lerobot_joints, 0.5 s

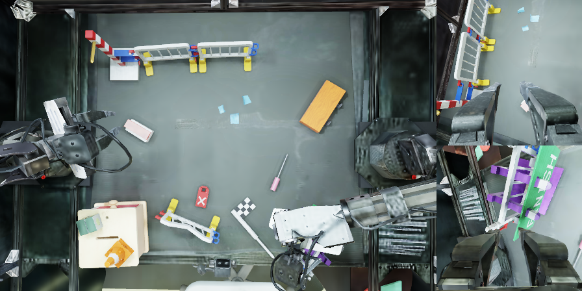R joints 18 6 11 23 97 -56, -168 -222 171, -24 -51 -83, 23 80 -56, 23. L joints -13 -47 43 36 62 -28, 67 227 255, 40 -60 -70, -92 -23 -32, 22. Camera 8 -8 853, 2 3 -100, 0 -100 -3
{"right_j1.pos": 18.0, "right_j2.pos": 5.9, "right_j3.pos": 11.2, "right_j4.pos": 23.4, "right_j5.pos": 97.1, "right_j6.pos": -56.0, "right_grip.pos": 37, "left_j1.pos": -12.6, "left_j2.pos": -47.5, "left_j3.pos": 43.2, "left_j4.pos": 36.0, "left_j5.pos": 62.4, "left_j6.pos": -27.7, "left_grip.pos": 34}

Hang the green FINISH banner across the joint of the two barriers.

{"right_j1.pos": 30.9, "right_j2.pos": 9.7, "right_j3.pos": 4.9, "right_j4.pos": 9.3, "right_j5.pos": 97.0, "right_j6.pos": -35.7, "right_grip.pos": 35, "left_j1.pos": -12.7, "left_j2.pos": -46.6, "left_j3.pos": 43.1, "left_j4.pos": 36.2, "left_j5.pos": 62.1, "left_j6.pos": -27.4, "left_grip.pos": 35}
